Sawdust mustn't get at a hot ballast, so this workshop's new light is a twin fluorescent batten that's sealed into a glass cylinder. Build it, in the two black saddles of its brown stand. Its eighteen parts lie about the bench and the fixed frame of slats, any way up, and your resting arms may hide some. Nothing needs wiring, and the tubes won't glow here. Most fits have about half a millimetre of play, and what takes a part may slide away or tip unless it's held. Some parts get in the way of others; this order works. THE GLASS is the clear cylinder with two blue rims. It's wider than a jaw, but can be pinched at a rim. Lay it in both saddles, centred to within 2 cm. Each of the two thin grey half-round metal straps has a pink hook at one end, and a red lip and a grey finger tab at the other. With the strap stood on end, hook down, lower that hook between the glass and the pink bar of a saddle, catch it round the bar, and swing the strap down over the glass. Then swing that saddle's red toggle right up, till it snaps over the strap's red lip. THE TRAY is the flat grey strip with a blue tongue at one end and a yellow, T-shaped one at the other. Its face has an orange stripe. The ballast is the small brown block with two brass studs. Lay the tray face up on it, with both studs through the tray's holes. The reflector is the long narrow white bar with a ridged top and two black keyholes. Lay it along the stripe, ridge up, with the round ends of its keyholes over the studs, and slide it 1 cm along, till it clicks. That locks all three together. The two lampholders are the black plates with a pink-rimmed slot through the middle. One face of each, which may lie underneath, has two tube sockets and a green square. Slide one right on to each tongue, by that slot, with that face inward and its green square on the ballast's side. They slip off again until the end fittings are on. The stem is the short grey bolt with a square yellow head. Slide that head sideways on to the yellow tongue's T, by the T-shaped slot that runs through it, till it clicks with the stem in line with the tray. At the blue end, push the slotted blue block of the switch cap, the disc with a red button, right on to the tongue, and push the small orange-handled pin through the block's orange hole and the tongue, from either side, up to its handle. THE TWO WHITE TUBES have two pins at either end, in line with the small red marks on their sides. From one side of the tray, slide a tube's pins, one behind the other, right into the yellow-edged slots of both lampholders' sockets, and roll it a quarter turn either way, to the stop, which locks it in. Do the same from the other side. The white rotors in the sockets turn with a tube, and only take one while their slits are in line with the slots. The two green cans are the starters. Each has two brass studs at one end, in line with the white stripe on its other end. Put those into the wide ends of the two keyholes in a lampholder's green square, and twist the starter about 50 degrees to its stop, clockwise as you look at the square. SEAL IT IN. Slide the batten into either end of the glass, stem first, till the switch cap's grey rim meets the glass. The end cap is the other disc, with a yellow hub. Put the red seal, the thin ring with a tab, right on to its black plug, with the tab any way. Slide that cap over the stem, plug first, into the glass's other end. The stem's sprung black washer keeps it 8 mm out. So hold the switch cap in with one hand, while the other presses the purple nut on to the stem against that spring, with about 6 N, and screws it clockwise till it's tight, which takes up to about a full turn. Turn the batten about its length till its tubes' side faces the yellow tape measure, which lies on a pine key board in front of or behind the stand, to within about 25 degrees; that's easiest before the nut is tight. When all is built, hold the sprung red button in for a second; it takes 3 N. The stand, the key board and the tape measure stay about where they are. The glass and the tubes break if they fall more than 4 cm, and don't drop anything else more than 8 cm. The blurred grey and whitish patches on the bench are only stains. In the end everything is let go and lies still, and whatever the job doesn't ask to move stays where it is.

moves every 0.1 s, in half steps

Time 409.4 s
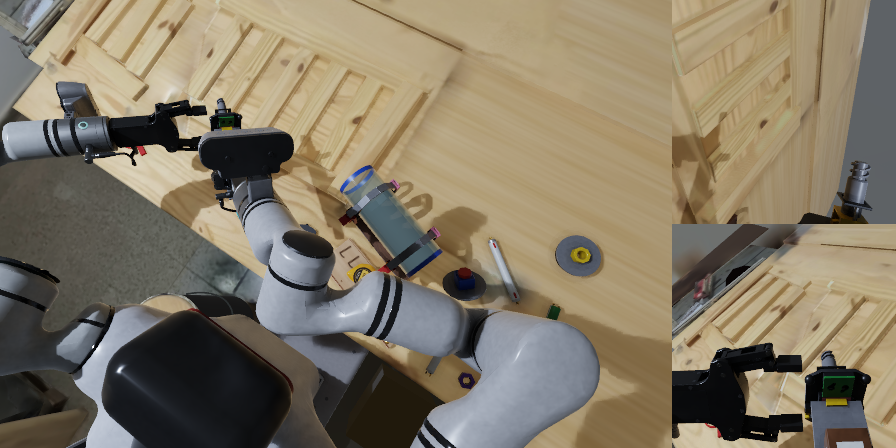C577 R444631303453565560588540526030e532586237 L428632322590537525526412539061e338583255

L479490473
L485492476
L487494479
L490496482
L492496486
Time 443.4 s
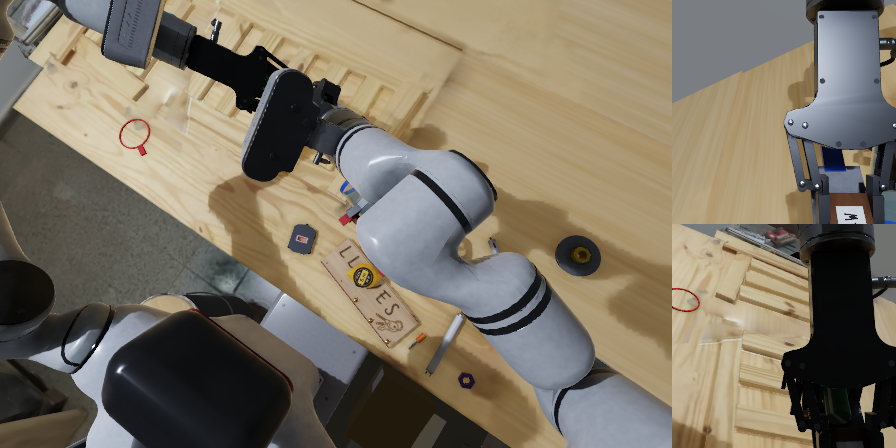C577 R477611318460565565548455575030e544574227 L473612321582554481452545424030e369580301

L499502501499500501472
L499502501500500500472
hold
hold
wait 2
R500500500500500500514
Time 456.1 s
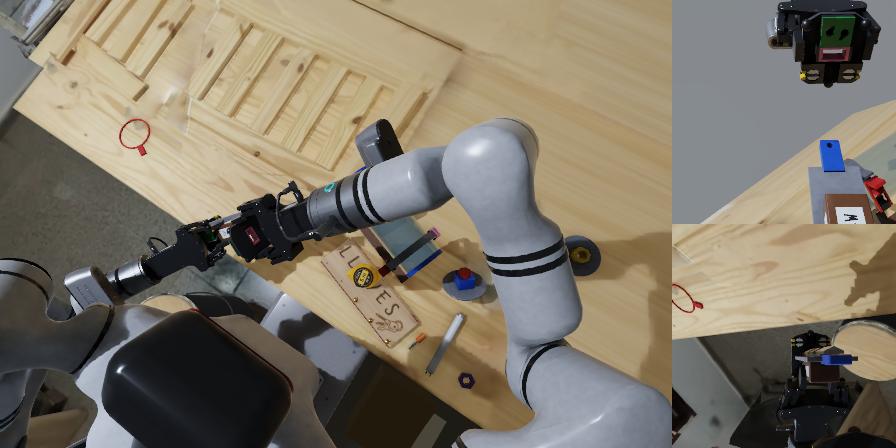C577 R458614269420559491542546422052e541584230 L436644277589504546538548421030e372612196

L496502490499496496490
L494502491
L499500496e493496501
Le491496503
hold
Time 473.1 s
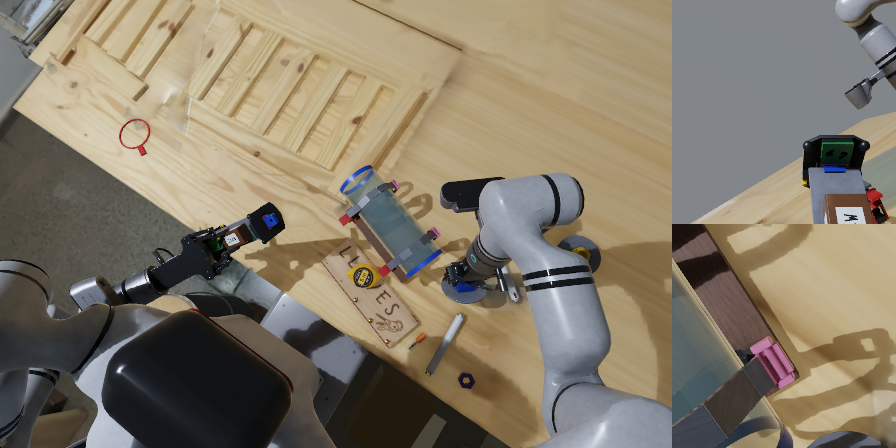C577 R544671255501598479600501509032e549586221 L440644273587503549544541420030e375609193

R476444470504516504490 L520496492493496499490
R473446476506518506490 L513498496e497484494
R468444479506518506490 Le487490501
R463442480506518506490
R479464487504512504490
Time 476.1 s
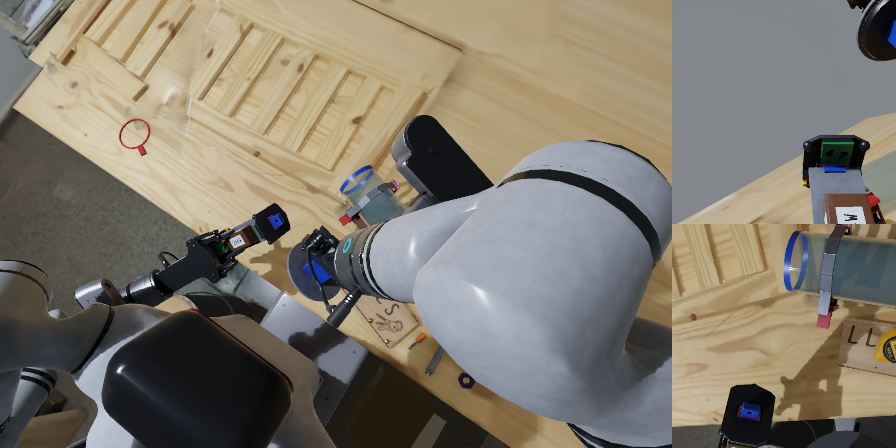C577 R484609260461592506567533433032e545557218 L442643273586504550545539420030e373605192

R462484535497520511490
R459482535500518511490
R474490520501510507490
R484498521500508506490
R486502525499510507490e496516516
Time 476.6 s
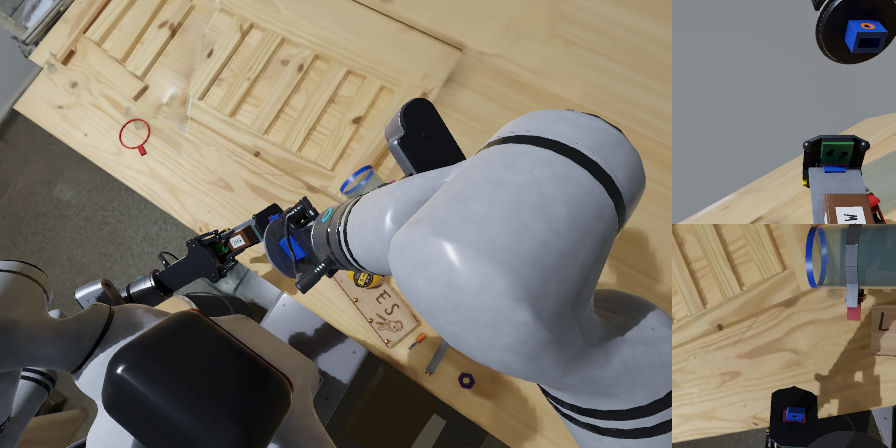C577 R477606267455589511555537425032e542557220 L442643273586504550545539420030e373605192

R487504524499508507490e497516514
R490504518499506507490
R491502517499506504490
R491502514500506503490
R491502514500506503490
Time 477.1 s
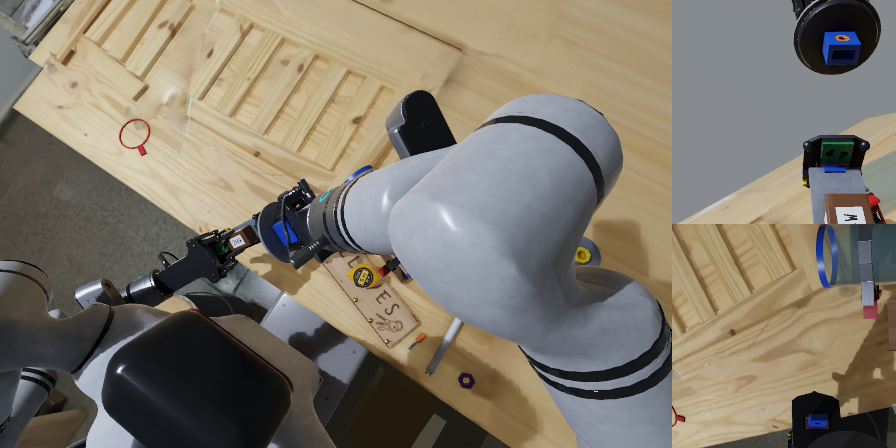C577 R474607271452587513548538421032e542559223 L442643273586504550545539420030e373605192

R493502513499504504490
R494502514499504504490
R494502508
R497500503
hold
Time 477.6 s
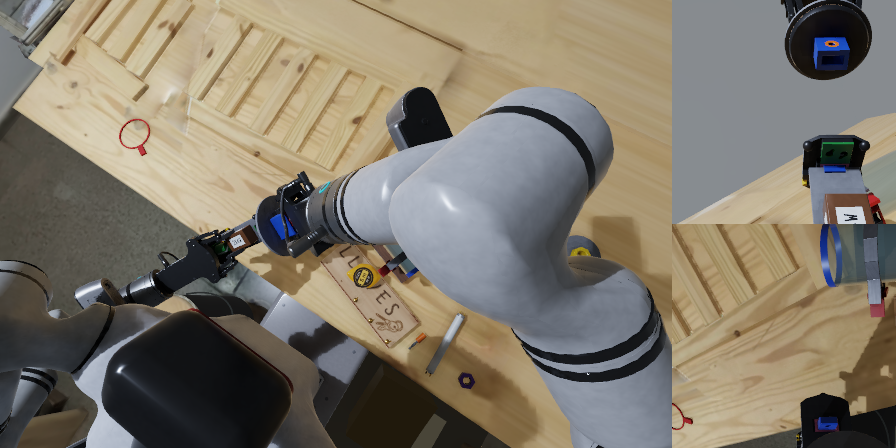C577 R474607273451586513546539420032e541560224 L442643273586504550545539420030e373605192

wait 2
R501516510
R504532518
R505542523500502500490
R504540521
R504536518
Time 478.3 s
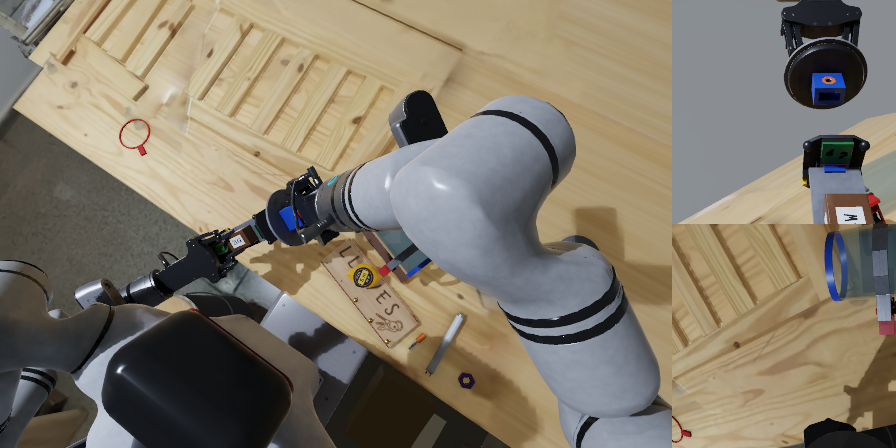C577 R475615278451586514545539420032e542564225 L442643273586504550545539420030e373605192

R504530516
R503524514
R501514507
R501512507501500499490
R501512507
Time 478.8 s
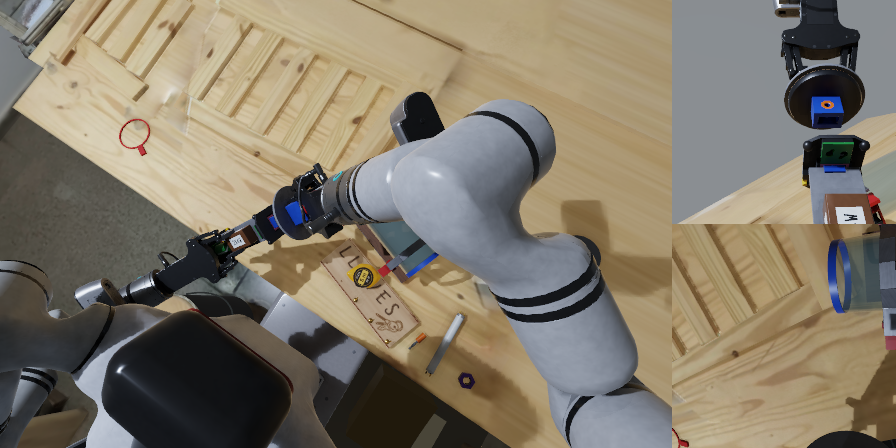C577 R475620280451586515546539420032e542566227 L442643273586504550545539420030e373605192

R501514507
R501514507
R501514507
R501512507
R500508506
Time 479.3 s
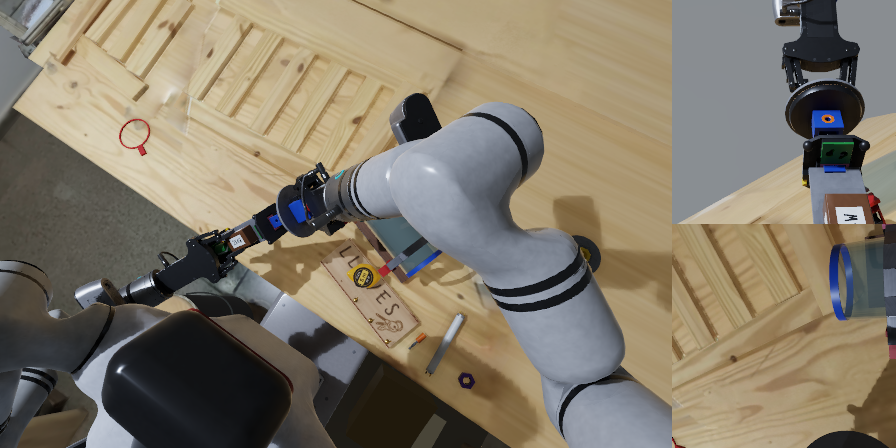C577 R476623282452586515546539420032e542568227 L442643273586504550545539420030e373605192

R500504503
hold
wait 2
R497504500
R492506500
R492506497
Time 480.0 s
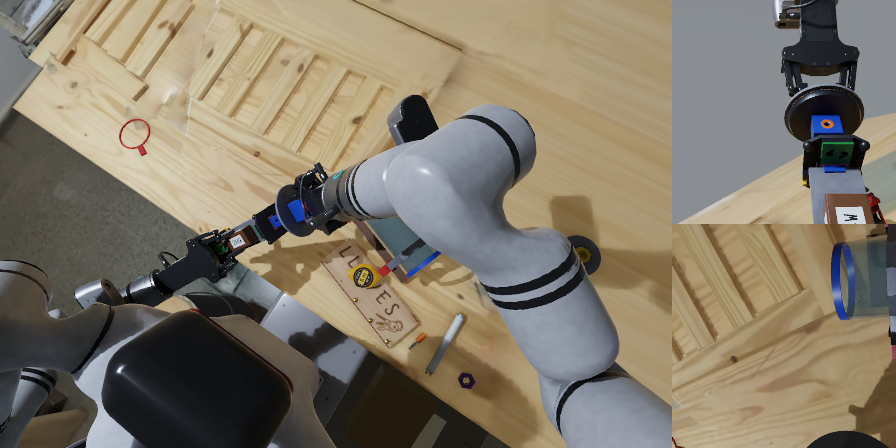C577 R475624282451586515546539420032e542569228 L442643273586504550545539420030e373605192

R497502497
hold
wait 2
R499502499
R497502500
R496502501
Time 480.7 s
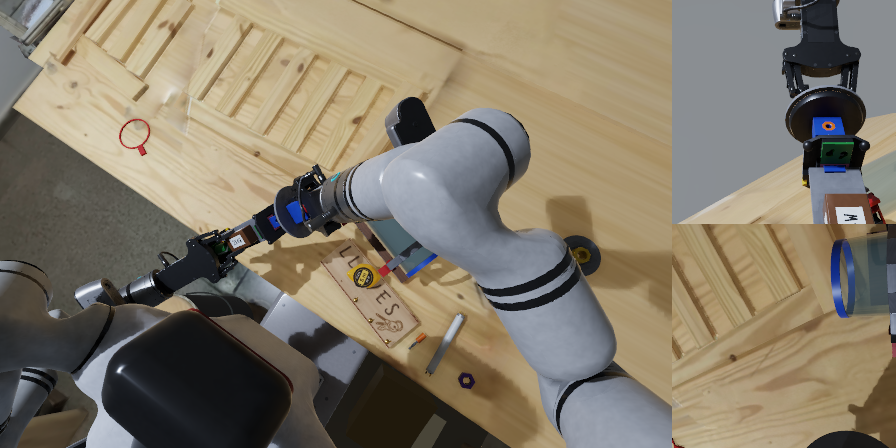C577 R474624282451586515546539420032e542569228 L442643273586504550545539420030e373605192

R494502500
R494502497
R494504497
R496504499
R497504500
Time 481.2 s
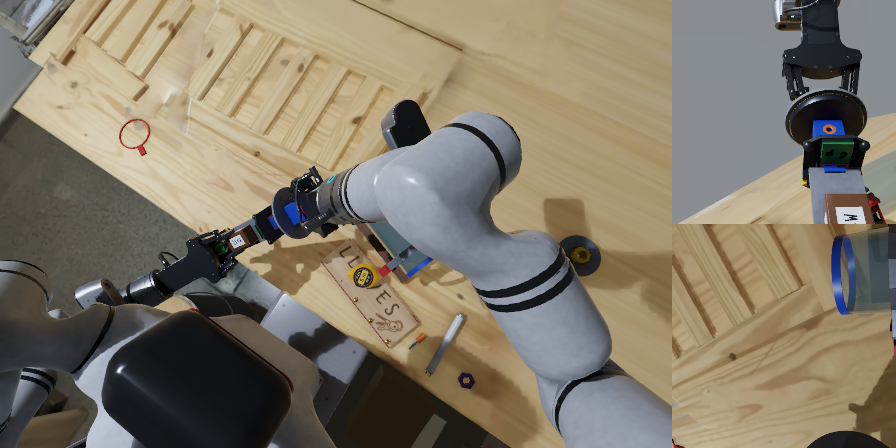C577 R473625281451586515546539420032e541569228 L442643273586504550545539420030e373605192

R497502500
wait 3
R496502499
R493504499
R492506500
R492506500
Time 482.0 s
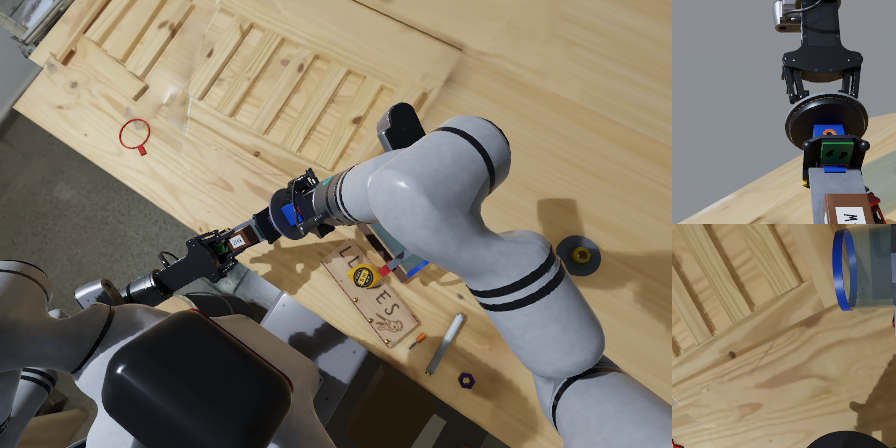C577 R472626281451586515546539420032e541569228 L442643273586504550545539420030e373605192

R493506499
R493504499
R493504499
R493504499
R494504500
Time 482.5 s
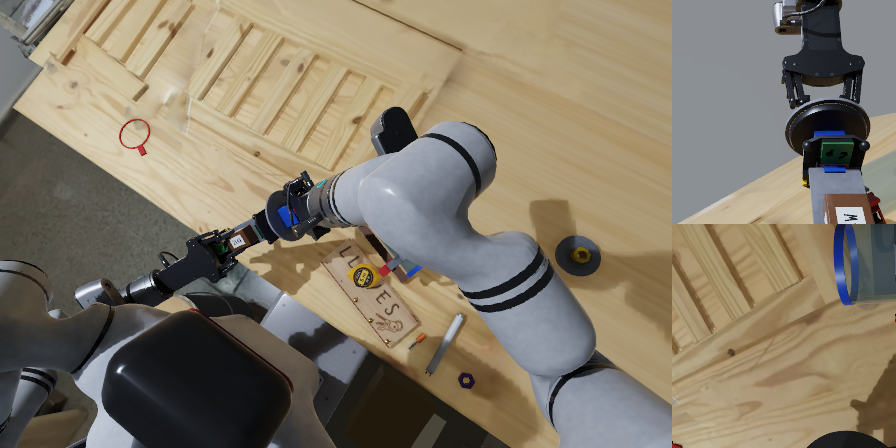C577 R470627281451586515546539420032e541570229 L442643273586504550545539420030e373605192

R496504499
R496504499
R496504499
R496502499
R496500499
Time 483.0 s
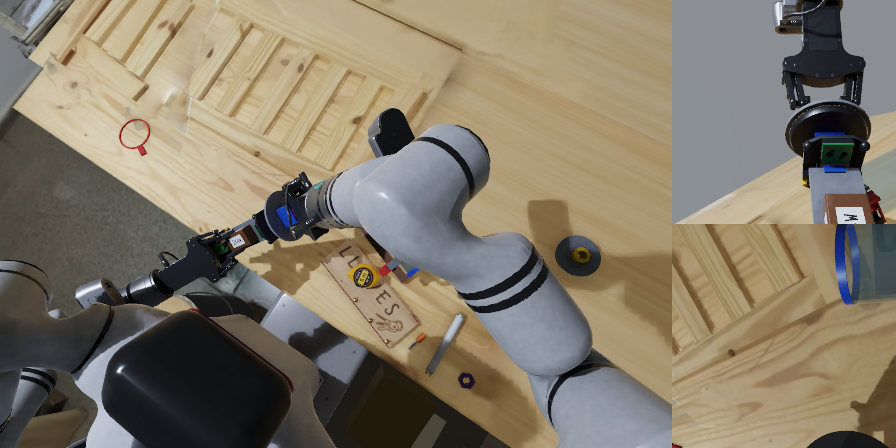C577 R470628281452586515546539420032e541570229 L442644273586504551545539420030e373605192

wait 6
R499500499
R501498499
R501498499500500500514
R501498499500500500510
R500498497500500500507
L496504504
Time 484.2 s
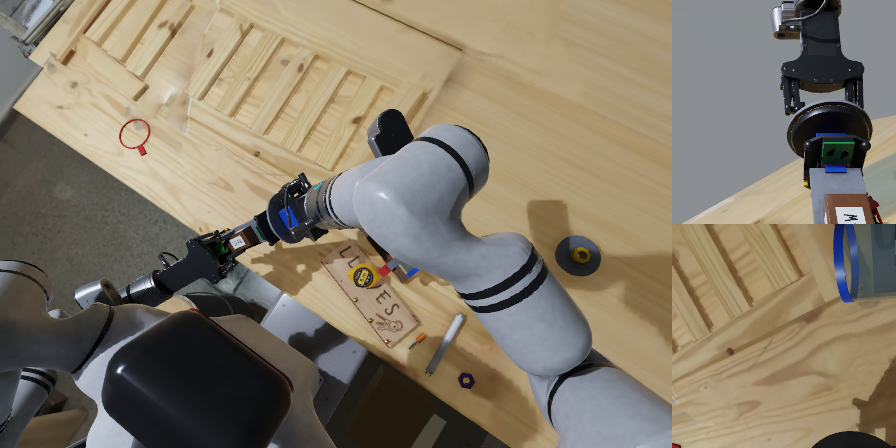C577 R470628281452586515546539420040e541570229 L442643272587503550545539420030e373605192

L497504503
L497504503
L497504503
L497502503
L496504501
L496504501
L499502501
L499502501
L497502503
L497504503
L499504501
L496504501
L496504501
L497502503
L499502501
hold
L499502501
L499502501
L497502503
L497504503
L499504501
L499504501
L496504501
L496504501
L497504503
L497502503
hold
R511478497 L497502503
R524458493
R533462488500500497500
R538476476499498496500
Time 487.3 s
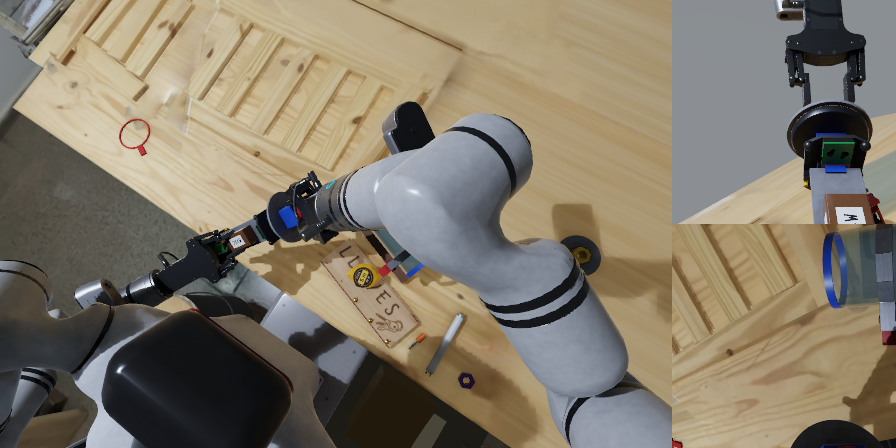C577 R474622279452587514546539420040e542567226 L442643273586504550545539420030e373605192

R539504462497496494478
R539528454494496491478
R539538451492494491487
R526522472496496496500
R524524471496498496500
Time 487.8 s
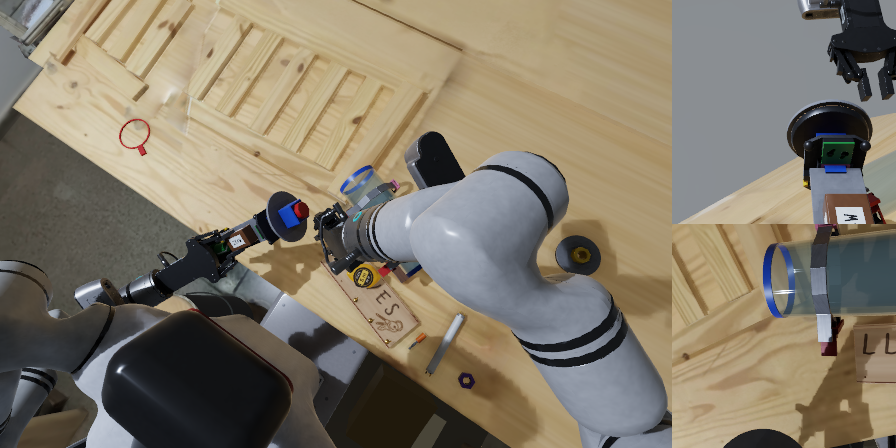C577 R483627268457590508552532421020e548568220 L442643273586504550545539420030e373605192

R531532458496494493500
R539538451494494491500
R526522472496498496500
R527522471496498496500
R533532459496494493500
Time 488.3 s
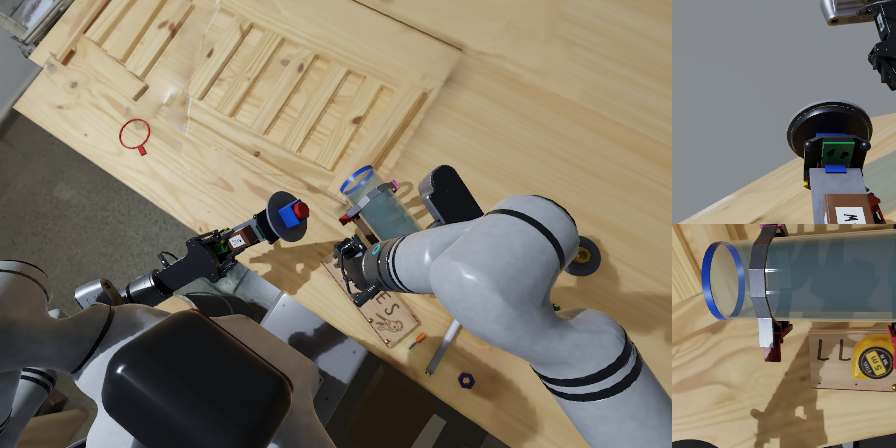C577 R489633259461592504556527422020e552570215 L442643273586504550545539420030e373605192

R540538449493494490500e519522476
R524524471494498494500e511518486
R521524470496496496500
R531532458494494494500
R540538449493494493500
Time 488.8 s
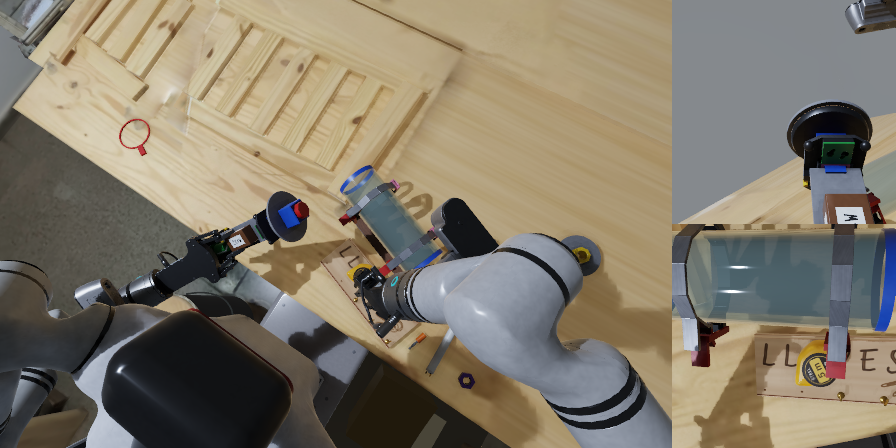C577 R498642247467594496562519424020e556573209 L442643273586504550545539420030e373605192

R524524471496498496500
R524524471496498496500
R533532459496494493500
R540538449493494490500
R526522469494498494500
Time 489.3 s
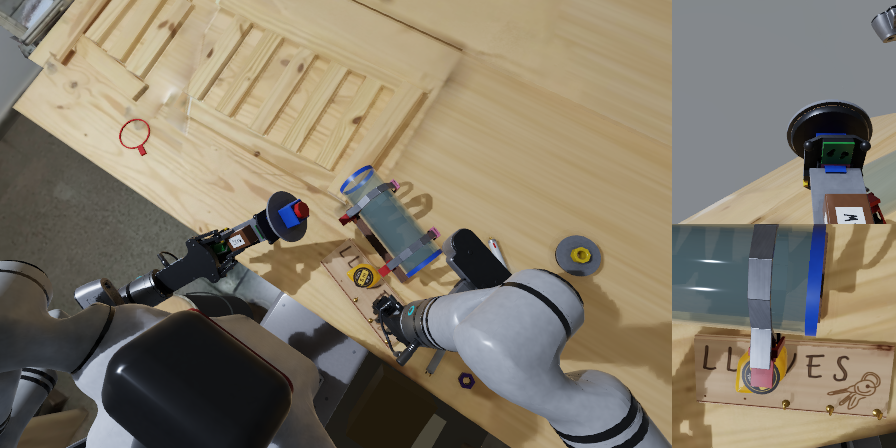C577 R505649238472596491566513426020e558575202 L442643273586504550545539420030e373605192

R526522469496498496500
R533532459494494494500
R536536454493494493500
R523522469496496496500
R520518475496498496500
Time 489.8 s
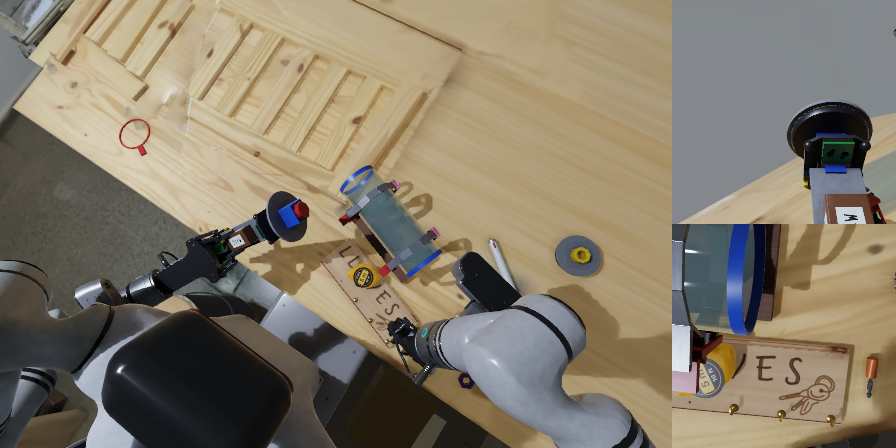C577 R512655229477596486570506428020e560577197 L442643273586504550545539420030e373605192

R520520475496498496500
R519518476496498496500
R514514480
R513512485499498499500e503514489
R510510487e501514493
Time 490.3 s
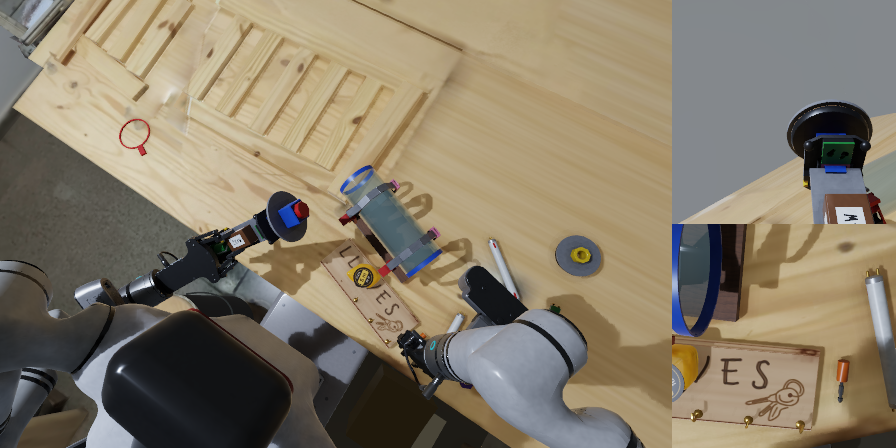C577 R516659223480597483571502429020e561579193 L442643273586504550545539420030e373605192

R506508492499498499500
R506508492
R507508490499498499500
R506508489
R504506493499498499500
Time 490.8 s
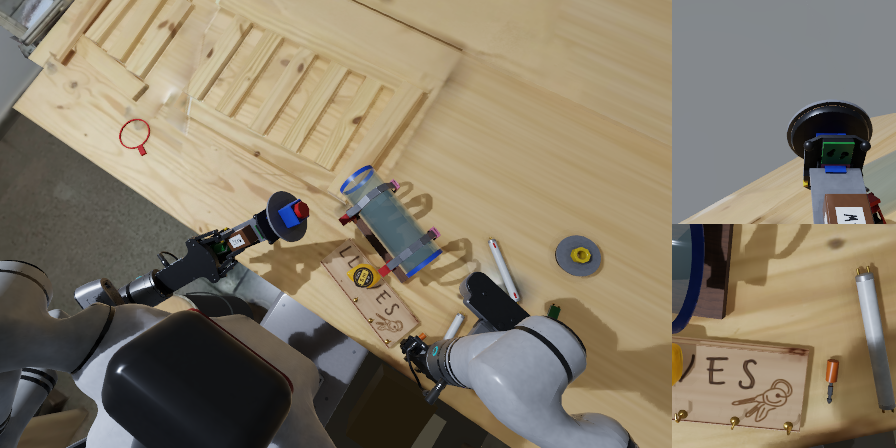C577 R518661221481597482572501430020e561581191 L442643273586504550545539420030e373605192

R503504497
hold
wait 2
R511528511500502500504
R521552521500504500500
R513538513
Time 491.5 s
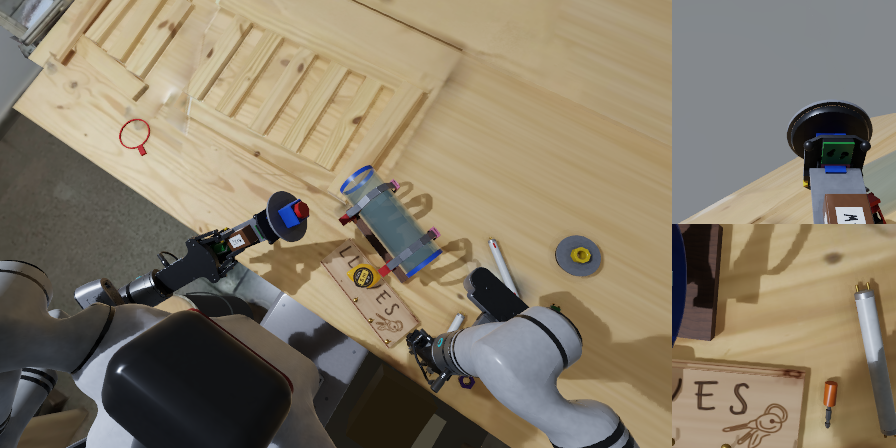C577 R521666223482597482571500430022e561584192 L442643273586504550545539420030e373605192

R511538514500504500500
R518554521500506500500
R511538514
R508532511499504501500
R514540517501504501500
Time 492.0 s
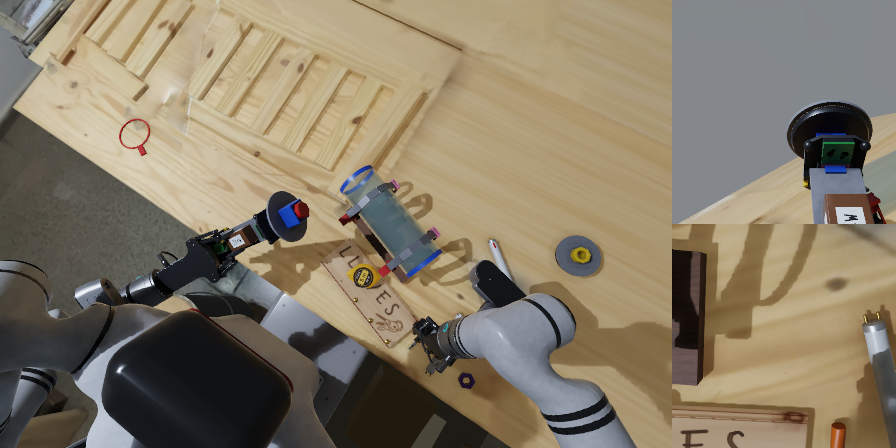C577 R525677227481597482568500427022e560590194 L442643273586504550545539420030e373605192

R513540516500504500500
R506534509
R501528507501502501500
R501524504
R501520501
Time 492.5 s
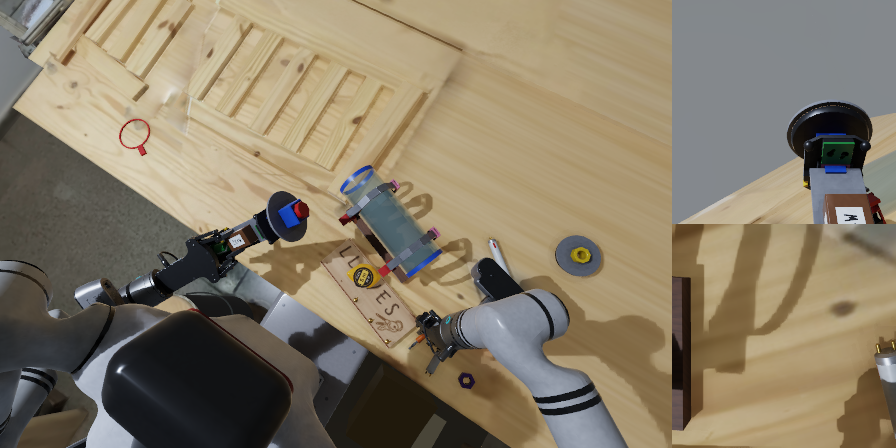C577 R527684229481597483567500426022e560595194 L442643273586504550545539420030e373605192

R497516500
R496514499
R497514497
R497514497
R496512499e496518499
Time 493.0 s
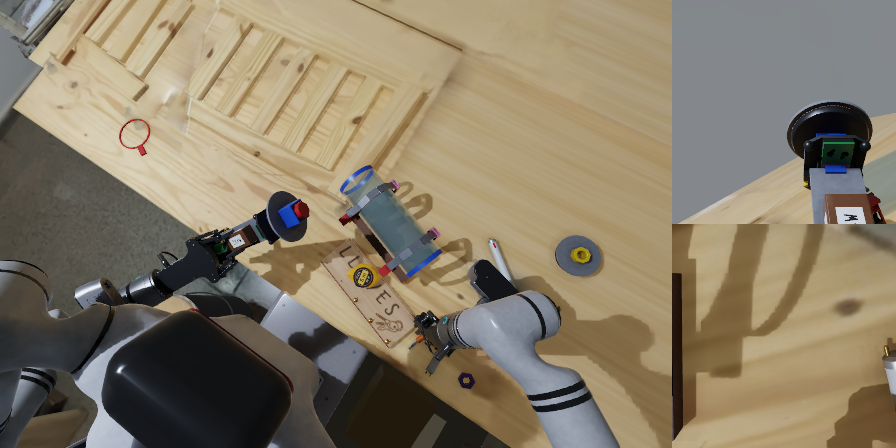C577 R526688229481597483567500426022e559597194 L442643273586504550545539420030e373605192

R496508499e496516499
R497504497
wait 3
R499500501
R499502501
R499504501
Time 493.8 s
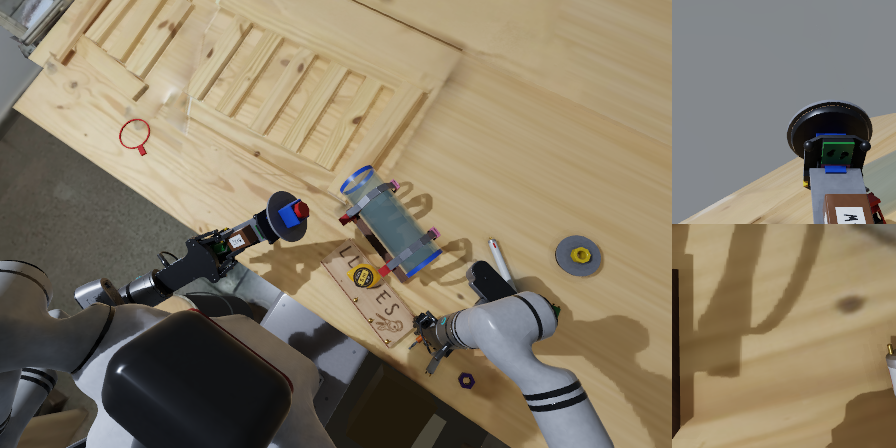C577 R526689228480597483567501426022e559599194 L442643273586504550545539420030e373605192

R500504500
R500506500
R500506500
R500500500
hold
R500498500
R500496500
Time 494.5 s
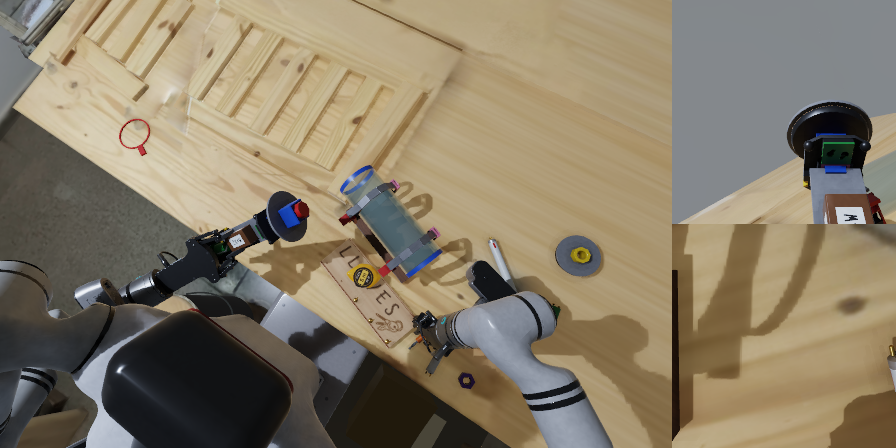C577 R526690228480597483567501425022e559599194 L442643273586504550545539420030e373605192

hold
hold
R501500501500500500491
R503502503500502500491
R503502500499502499480
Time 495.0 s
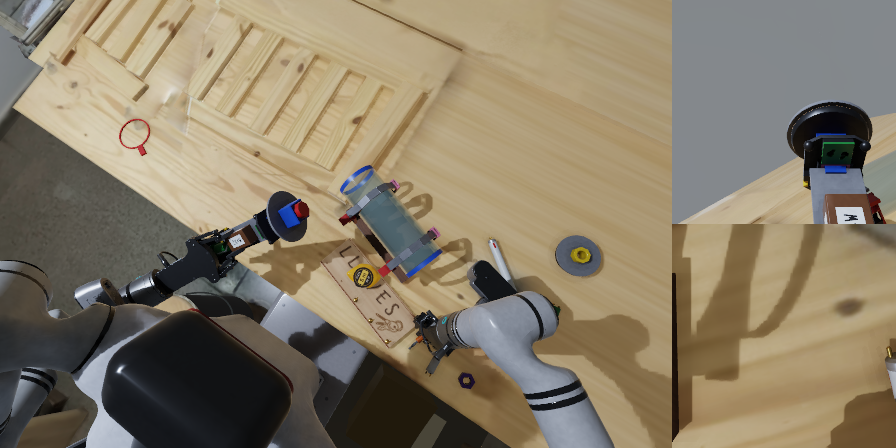C577 R526689228480597483566500425013e559599194 L442643273586504550545539420030e373605193

R500500500500500500484
R500500500500498500490
R500500500500500500491
R500500500500500500491
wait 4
R500478503 L494496525489508503490
R501454504501500499491 L487492552476516507490
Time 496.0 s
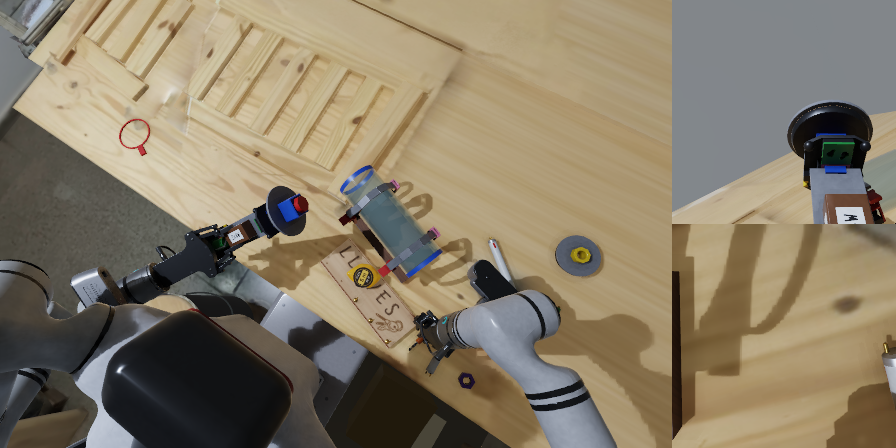C577 R526686229480597483566500425010e559597194 L441643277588508547542533416030e368605196

R510442521510496493491 L502488554477518508490
R518442533516492490491 L522490543482518507490
R518448536516492490491 L525492534484516507490
R518448536516494487491 L527500538486514508490
R518444538518492487491 L534508543486512508490e448514601
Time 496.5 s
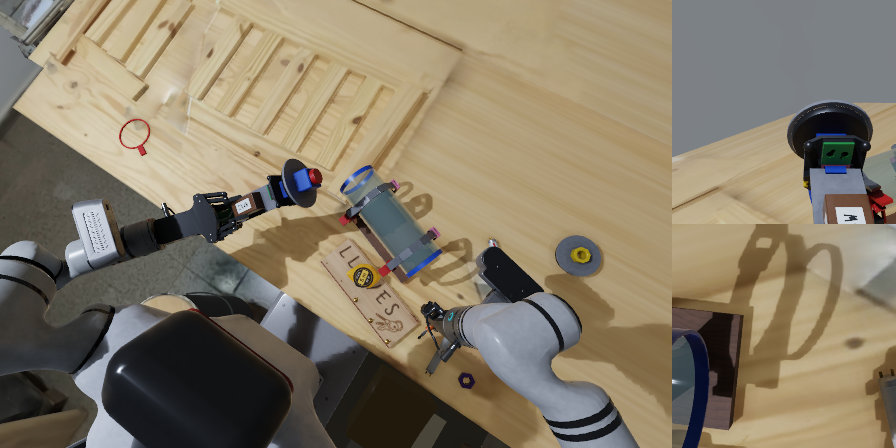C577 R530672237490599495571504430010e561588194 L445642289592521533530517406030e348604217

R521442541518490487491 L538510547487512510490e455512617
R515466524511494492491 L524502527494510506490
R512466527511494492491e500490503 L529498524496510504490
R515452535514494489491e500484506 L545498537489508506490
R519444543517492486491 L553496546491508508490
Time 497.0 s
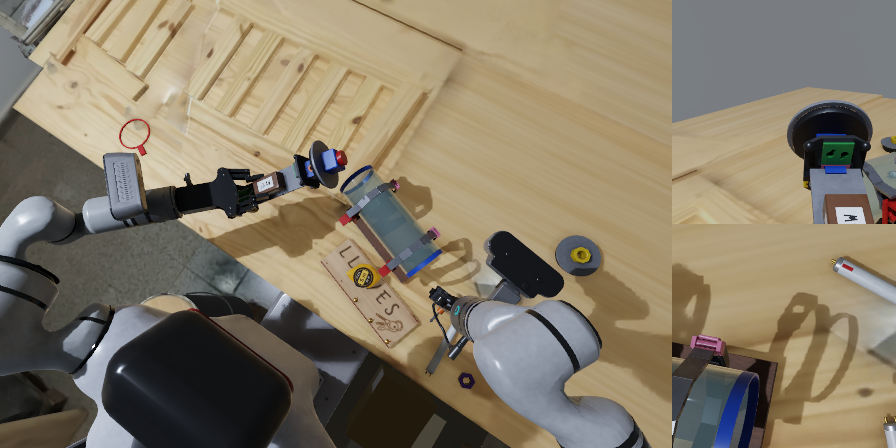C577 R533660246499600508576506435010e561582194 L455642298593529524523506403030e341604243

R513466524510494490491 L534494523497508506490
R514466526510494490491 L537488517499506504490
R517452534516492487491 L551486523491504506490
R519440545519492485491 L562478526496508507490
R512466527510496490491 L538486516499508504490
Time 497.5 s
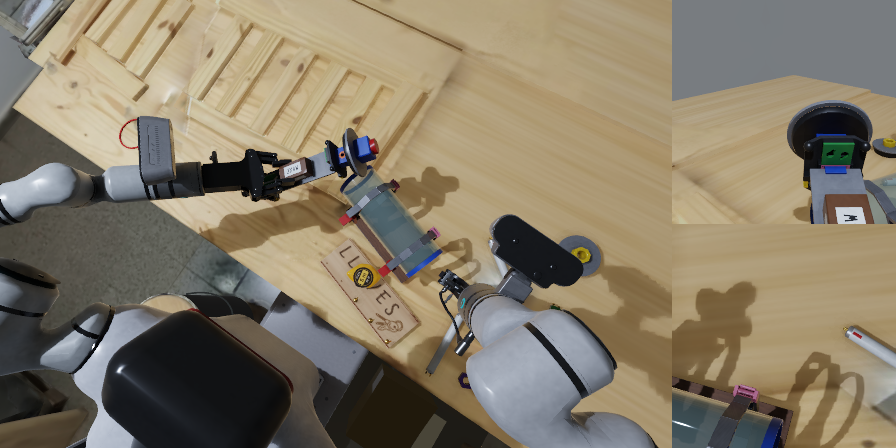C577 R537650254507598519580506441010e560576195 L466640302592534517518499402030e343596269

R512464527510494490491 L538482510499506504490
R517452534514492486491 L552478508491504506490
R519440545517492483491 L566466508496508504490
R511464526510496490491 L541476507
R512464527510496490491 L541476502499504504490
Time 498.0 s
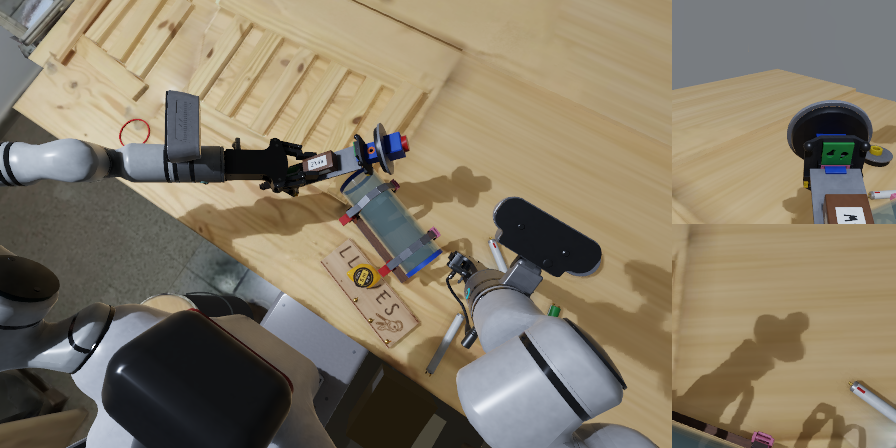C577 R540639262516594530584503446010e559571196 L477635303592538510513494401030e353585287

R518452536513492485491 L552478493490504507490
R519438545517492483491 L567462491494506506490
R511462526510496490491e497496508 L541474496
R511464526510496490491e497498511 L545476506499506501490
R515454535511494486491 L558484508490506507490
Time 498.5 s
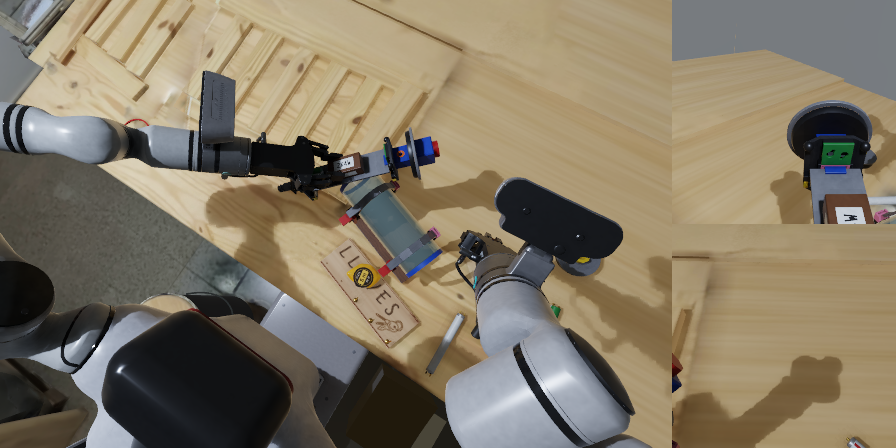C577 R544627270525587542587498451010e558568198 L490632301589545502511482402030e369571299

R517442545516492482491 L574474503490506507490
R511464526510496490491 L548478498496506501490
R511464526509496489491 L548482500496506501490
R517450537513494485491 L559490503490506507490
R518438544516492482491 L578478502490506507490
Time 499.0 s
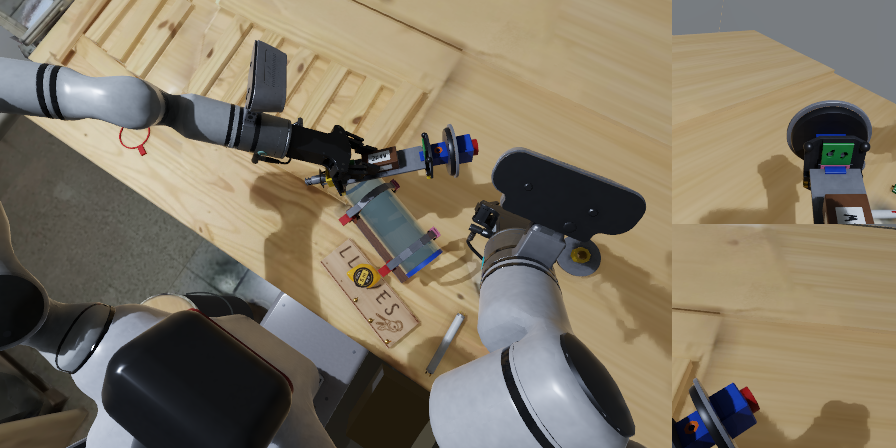C577 R548615280533578553589492456010e556564201 L504629302586551494509473404030e385564304

R511464526509496489491 L550484496494506503490
R511464526509498489491 L548484492494506503490e544502507
R515452535511496483491 L559490495489504508490
R515444541514494483491 L568486492494508506490
R508466526507496490491 L545490489496506504490
